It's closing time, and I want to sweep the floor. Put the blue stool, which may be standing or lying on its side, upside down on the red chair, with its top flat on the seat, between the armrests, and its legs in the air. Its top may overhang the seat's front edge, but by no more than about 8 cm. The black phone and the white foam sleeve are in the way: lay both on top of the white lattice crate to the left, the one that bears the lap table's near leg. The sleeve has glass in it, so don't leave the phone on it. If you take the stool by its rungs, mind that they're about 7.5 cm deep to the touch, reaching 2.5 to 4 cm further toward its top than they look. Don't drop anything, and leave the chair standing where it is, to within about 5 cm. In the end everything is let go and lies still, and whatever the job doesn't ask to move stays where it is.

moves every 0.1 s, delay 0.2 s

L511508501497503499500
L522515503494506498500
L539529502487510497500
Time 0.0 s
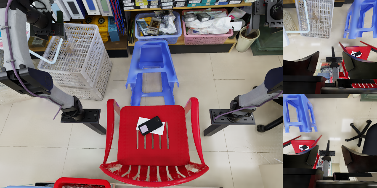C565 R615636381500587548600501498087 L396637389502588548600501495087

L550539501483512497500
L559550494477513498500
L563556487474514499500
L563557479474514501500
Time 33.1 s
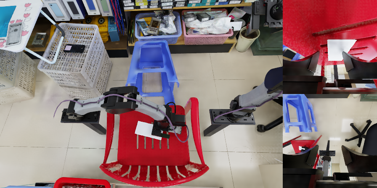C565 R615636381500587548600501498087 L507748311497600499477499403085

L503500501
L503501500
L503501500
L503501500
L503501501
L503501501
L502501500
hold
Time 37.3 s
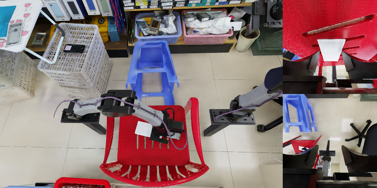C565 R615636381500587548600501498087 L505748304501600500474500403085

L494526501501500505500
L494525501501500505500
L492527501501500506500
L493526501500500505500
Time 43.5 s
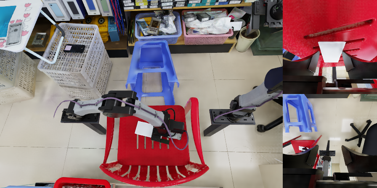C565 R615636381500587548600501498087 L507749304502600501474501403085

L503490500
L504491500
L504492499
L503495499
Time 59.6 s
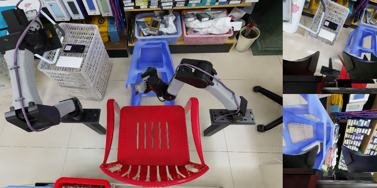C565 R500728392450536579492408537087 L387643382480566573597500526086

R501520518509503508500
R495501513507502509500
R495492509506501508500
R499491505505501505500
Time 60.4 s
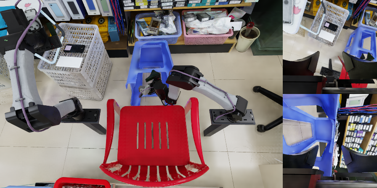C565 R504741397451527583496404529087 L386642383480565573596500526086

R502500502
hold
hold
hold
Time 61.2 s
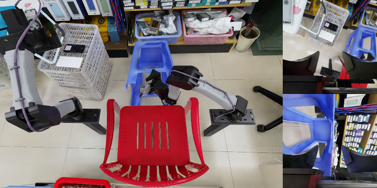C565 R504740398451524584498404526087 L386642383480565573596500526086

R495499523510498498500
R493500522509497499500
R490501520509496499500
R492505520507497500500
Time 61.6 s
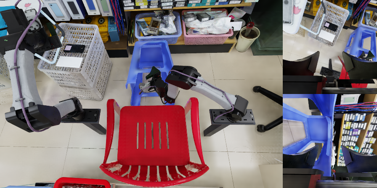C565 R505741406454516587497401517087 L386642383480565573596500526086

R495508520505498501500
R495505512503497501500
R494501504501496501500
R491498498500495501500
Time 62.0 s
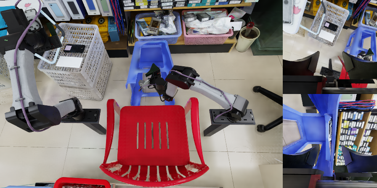C565 R505743414456509589498400509087 L386642383480565573596500526086

R490497496500495501500
R490498496500495501500
R490498496500495501500
R492498497500496501500
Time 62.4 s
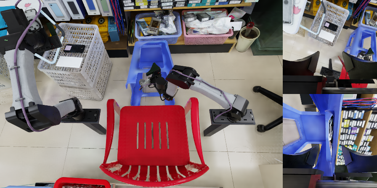C565 R506743415457509590498400509087 L386642383480565573596500526086

R494498498500497501500
R496498499
R498498500
R499498500
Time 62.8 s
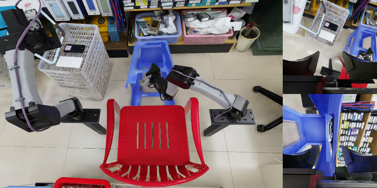C565 R505743414454509588498400509087 L386642383480565573596500526086

R499498500
R499498500
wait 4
R500499500500500500460
R500499501500500500460
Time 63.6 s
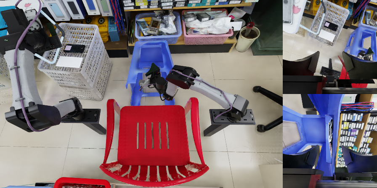C565 R504743414453509588498400509087 L386642383480565573596500526086

R500499500500500500460
R500499500500500500460
R500499500500500500460
R500499500500500500479
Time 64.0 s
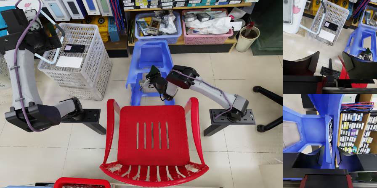C565 R504743414453509588498400509032 L386642383480565573596500526086

R500506500498500497493
R500506500498500497493
R500506500498500497493
R500506500498500497493
R500506500498500497493
R500506500498500497493
R500506500498500497493
R500506500498500497493
R500506500498500497493
R500506500498500497493
R500506500498500497493
R497487504500499500493
R493469508501498504493
R492446512502498508493
R491422515505497512493
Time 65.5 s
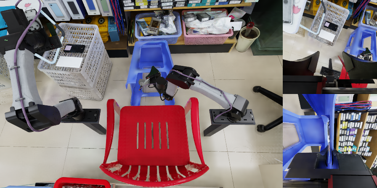C565 R504741415453506588501400508009 L386642383480565573596500526086

R489400518508498516493
R488384521511499519493
R487388520510500518493
R489392520509500517493
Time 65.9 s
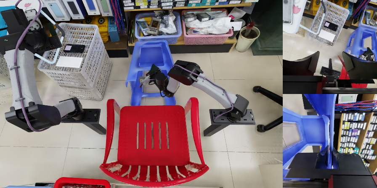C565 R504737416452515587499401517008 L386642383480565573596500526086

R490396520508501516493
R491399520508502516493
R493409520507502514493
R495418518506502512493
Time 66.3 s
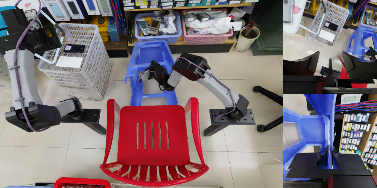C565 R504730418452526584496404527008 L386642383480565573596500526086

R496422518505502511493
R497425518505502510493
R496427518507502510493
R496430518508502511493
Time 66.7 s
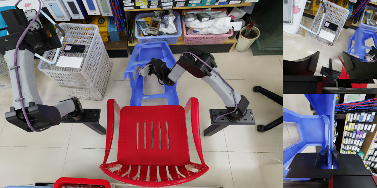C565 R504725420453534581495407537008 L386642383480565573596500526086

R495433516511502511493
R494435516512502511493
R493437515513502511493
R493437515514502511493
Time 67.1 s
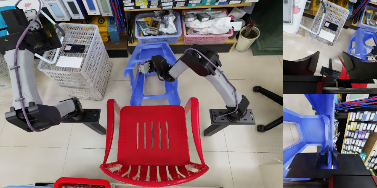C565 R505722421453539579495409542008 L386642383480565573596500526086

R493437515514502511493
R493437515514502511493
R493438514514502511493
R493440514514502512493
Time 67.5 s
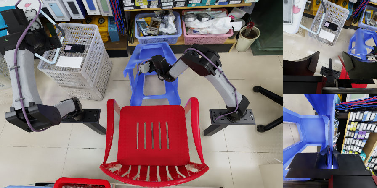C565 R505722421453539579495409542008 L386642383480565573596500526086

R493442514514502512493
R492445514514502513493
R491450513514502513493
R491459510512502513493
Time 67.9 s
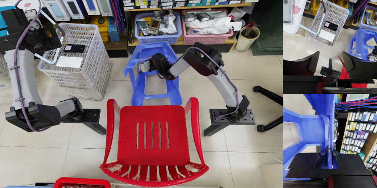C565 R506718421454540579493409542008 L386642383480565573596500526086

R492467508511502512493
R493472507509502512493
R493475506508501511493
R493478505507501510493
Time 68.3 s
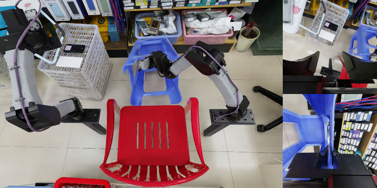C565 R505713423453535581496407538009 L386642383480565573596500526086

R493481504506500509493
R494483504505500508493
R494485504505500507493
R494485504505500507493
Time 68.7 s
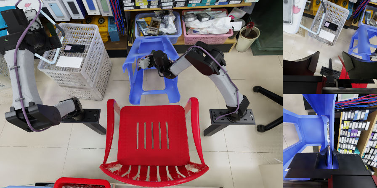C565 R505711423453532583498406535009 L386642383480565573596500526086

R494485504505500507493
R495486505501499505493
R496488505498499503493
R495480508496499503493
R495472511495499503493
R495462514494499504493
R494455516495498505493
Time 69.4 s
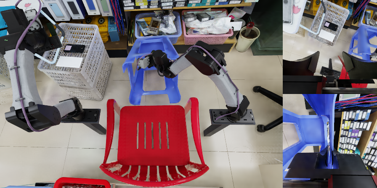C565 R505711424455535582497408538009 L386642383480565573596500526086

R493452516495498506493
R492454513494497505493
R493454511493497504493
R494455508492497503493
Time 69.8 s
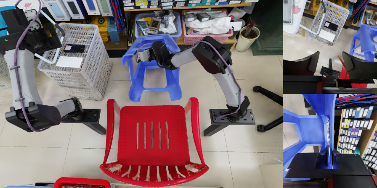C565 R506704428457539581497410542009 L386642383480565573596500526086

R496453506491497503493
R497450505491498502493
R498446504491498503493
R498443502492498503493
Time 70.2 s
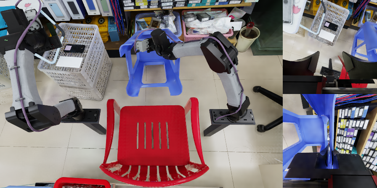C565 R506690433457542580498411546009 L386642383480565573596500526086

R499443499492498503493
R500444495491498503493
R502448491490498502493
R504452487489499502493
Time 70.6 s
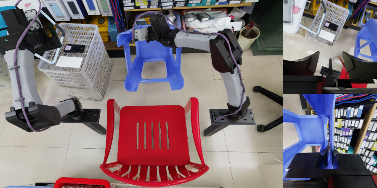C565 R505673436457547578498414551009 L386642383480565573596500526086

R506453480488499502493
R507454475488500501493
R507454462487500502493
R507454453488501502493
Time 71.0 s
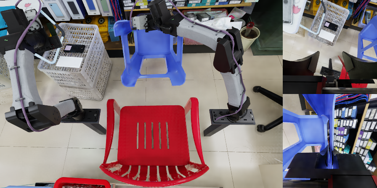C565 R505659436458549576499416554009 L386642383480565573596500526086

R506460439487501502493
R504466429486501501493
R505476423485502501493
R508485422485503500493
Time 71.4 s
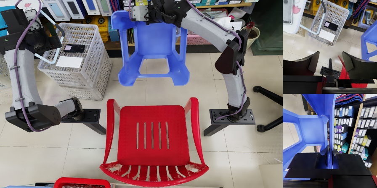C565 R507642426458553573501419559009 L386642383480565573596500526086

R512495423484505498493
R516502424483507497493
R518510425482507495493
R520516424481508495493
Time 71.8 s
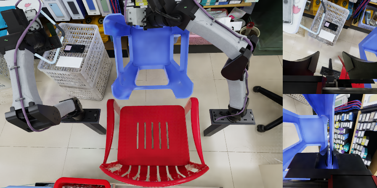C565 R503632403454558568501424566009 L386642383480565573596500526086

R519522426479507494493
R519526428477507494493
R518532436473506494493
R518537442471506494493
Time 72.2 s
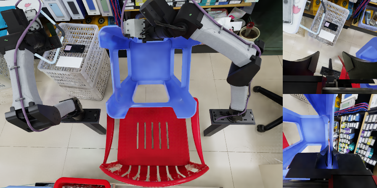C565 R502631381454565560501432574008 L386642383480565573596500526086

R518541452467505494493
R517544458464505494493
R517546465462505494493
R515549469459504495493
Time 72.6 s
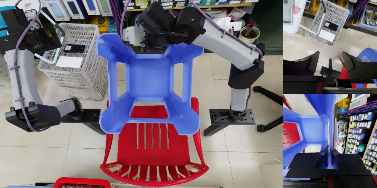C565 R502634369453573550504445584008 L386642383480565573596500526086

R516552475457505494493
R517556478456506493493
R516560482458506492493
R515565483459505491493
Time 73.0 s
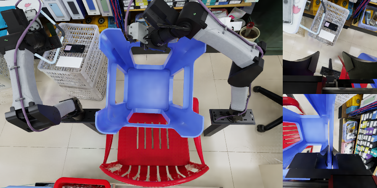C565 R504638369449578536508462592008 L386642383480565573596500526086

R511565483462504491493
R507560483465503493493
R503554483470503494493
R499552484472502495493
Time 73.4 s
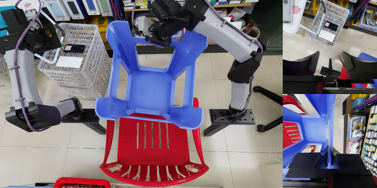C565 R509644376451582530513473595009 L386642383480565573596500526086

R498549477472501495493
R499548470471500494493
R499550465470500493493
R500551462469499492493
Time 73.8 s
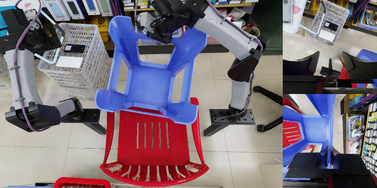C565 R510645382450580533517472595009 L386642383480565573596500526086

R501551461469499492493
R500551461469499492493
R501547462470499492493
R501538464473500494493
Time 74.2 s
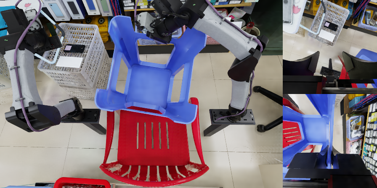C565 R509646382450581531516473595009 L386642383480565573596500526086

R504526466476501496493
R507512468480500498493
R506503471484499499492
R504501475487498500493
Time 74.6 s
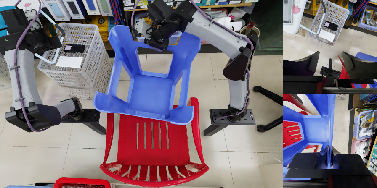C565 R508657379455587522517484597009 L386642383480565573596500526086

R504500480490497500493
R503499484492497500493
R502498488495497501492
R501497492497498501492
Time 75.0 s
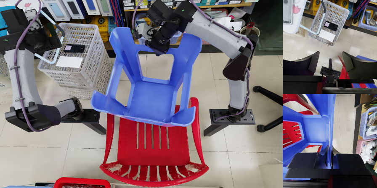C565 R509658375456588515518493598009 L386642383480565573596500526086

R500496496
R499496498
R500496499
R500496500
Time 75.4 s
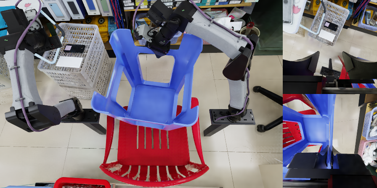C565 R509658373456589510517497599009 L386642383480565573596500526086

R500496500
R494497489497499503492
R487498477494498504492
R487501464494498505492
R486503452494497505492
R489508445495496505492
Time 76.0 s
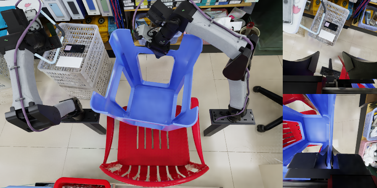C565 R508658372455589509516498599009 L386642383480565573596500526086

R492508446497496505492
R497514463498498504492
R499520481499500504492
R500523495500501502492
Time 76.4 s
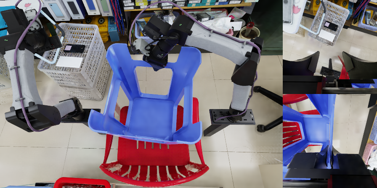C565 R506662355455589502511503599009 L386642383480565573596500526086

R502523501501502501492
R499519503502502502492
R499516503502502503492
R499508503502502503492
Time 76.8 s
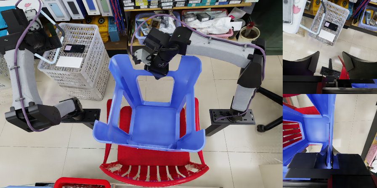C565 R508670350457590498509506599009 L386642383480565573596500526086

R499506503502502502492
R500505503
R501506502
R502506502
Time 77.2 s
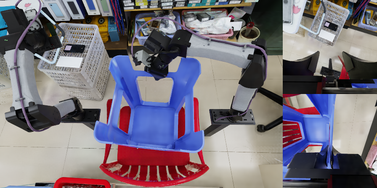C565 R507672350455589499509505599009 L386642383480565573596500526086

R502506502
R502504502
R501504502
R501503502
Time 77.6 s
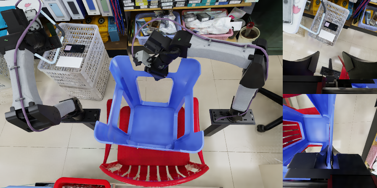C565 R507672350454589500509505599009 L386642383480565573596500526086

R501503503
R501503503
R502503502
R502506502
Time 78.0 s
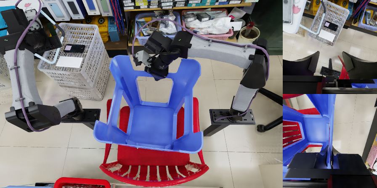C565 R507672350453588500510505599009 L386642383480565573596500526086

R502510502
R501510502
R500509502
R500510502
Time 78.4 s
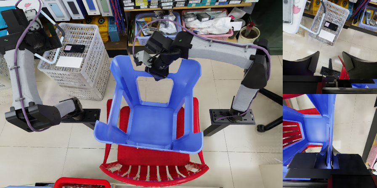C565 R507672350453588501511505599009 L386642383480565573596500526086

R500510502
R500510501
R500510501
R500509501
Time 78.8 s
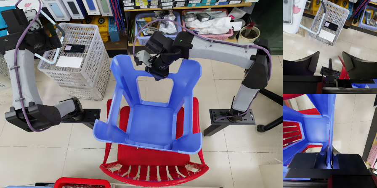C565 R507672350453588502512505599009 L386642383480565573596500526086

R500509501
R500509501
R500509501
R500509501
R500508501500498498540
R500508501500498498540
R502509504501499497530
